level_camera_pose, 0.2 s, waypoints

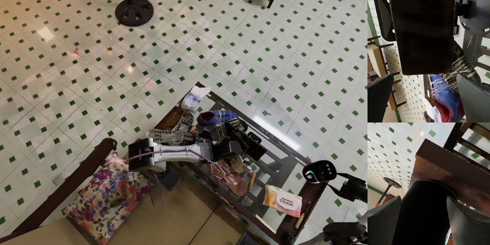R 743 1016 83, -11 87 48, -40 41 -82, 62. L 240 909 253, 72 61 33, -44 77 -46, 86. Camera 1164, 0 93 36, 100 0 0
R686754271489587548460541418062 L560727313572561533456577454086

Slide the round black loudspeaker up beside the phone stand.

R683759271485590542458533415062 L556723310573560532457577453087
